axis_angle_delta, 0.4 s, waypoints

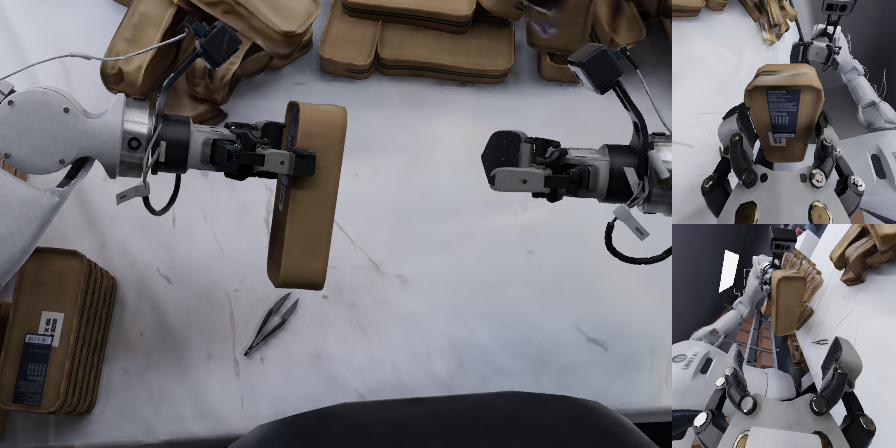R 420 -154 309, 17 98 -8, 48 -16 -86, 112. L 452 27 289, -9 -96 -28, -45 -21 87, 84. Camera 183 13 1051, 25 -2 -97, -9 -100 0

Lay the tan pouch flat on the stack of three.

right position: 0.1 -0.4 -0.1; rotation: -0.40 0.30 -0.87 0.3; gripper: 11.2
left position: -2.4 7.6 -2.3; rotation: 0.98 0.05 0.21 25.9; gripper: 4.4
